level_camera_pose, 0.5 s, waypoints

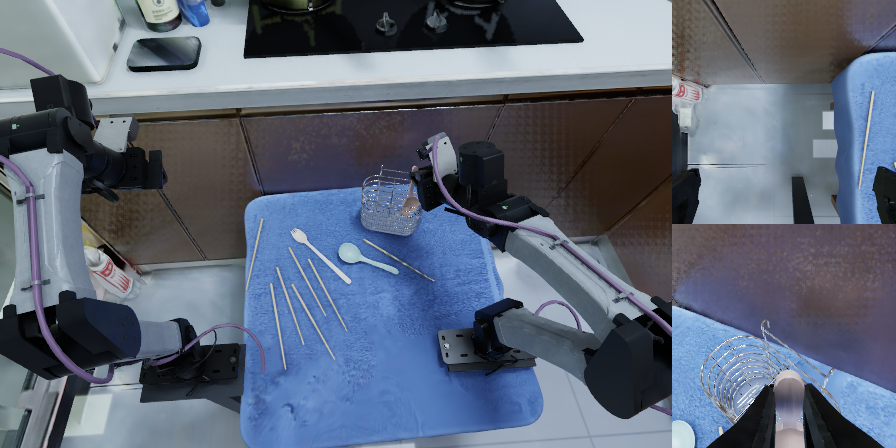R 162 619 504, -44 49 75, 86 1 50, 14. L -374 544 438, -4 89 45, 100 1 7, 90. Camera 840, -1 85 53, 100 1 0
R540655376456549575586501550014 L406636359496589545600501507090

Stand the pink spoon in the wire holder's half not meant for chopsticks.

R539666379455542579587500550000
